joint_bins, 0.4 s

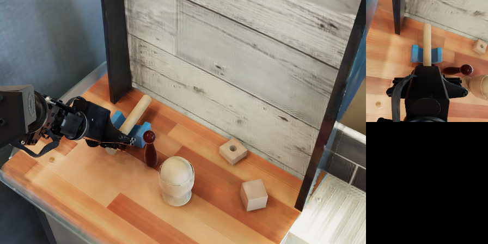R joints 40 42 10 -63 31 79, 361 204 26, 57 -14 -81, 19 -94 30, 15. Camera 37 -170 672, 50 38 -78, 61 -79 0

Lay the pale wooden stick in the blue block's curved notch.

128 127 129 126 127 131 127
